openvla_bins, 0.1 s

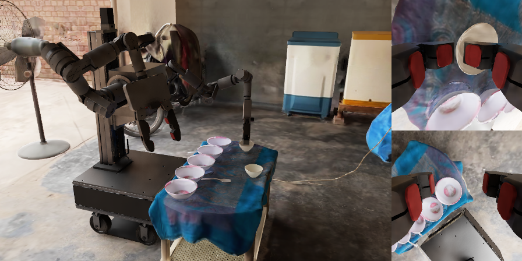R -139 53 1487, 27 94 21, -85 34 -40, 106. L 321 97 2204, -5 99 -12, -14 -12 -98, 2. Camera 878, 0 -94 -34

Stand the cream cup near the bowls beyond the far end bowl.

128 128 128 128 128 128 255 128 124 129 128 128 128 87
